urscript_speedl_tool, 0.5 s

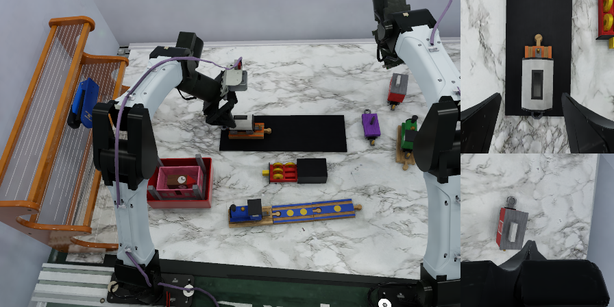R 353 723 659, 43 73 53, 88 -48 -5, 0. L -80 771 572, 75 66 -3, -6 2 -100, 70. Camera 865, -10 86 50, 99 12 0

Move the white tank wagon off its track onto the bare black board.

speedl(in_tool([0.000, -0.001, 0.000, 0.00, 0.00, 0.00]), a=5) # right
rq_move(255) # right
speedl(in_tool([-0.014, 0.002, 0.035, 0.00, -0.03, 0.00]), a=5) # left
rq_move(44) # left
